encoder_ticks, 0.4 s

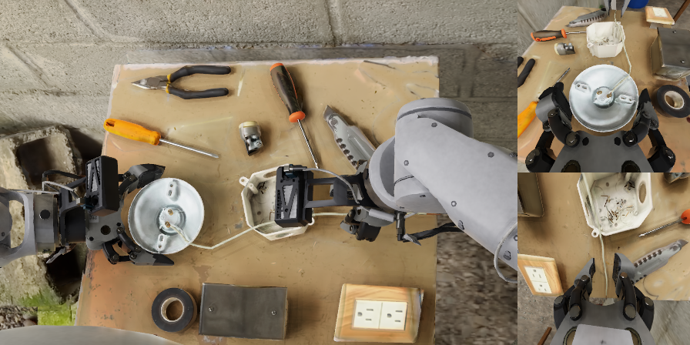R joints -42 -47 16 -91 -54 -40 42, 339 -103 34, -2 42 -91, 100 5 1, 32. L joints 67 -48 -34 -67 84 -37 34, 322 138 30, 20 -89 -40, -98 -22 0, 115. Camera 106 -192 956, 29 22 -93, 9 -98 -20
1566,1516,2231,1011,1430,1596,2525,32,2809,1504,1663,1283,3008,1628,2436,115

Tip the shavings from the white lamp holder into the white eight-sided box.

1583,1505,2194,1035,1422,1611,2495,32,2809,1504,1663,1283,3008,1628,2436,109
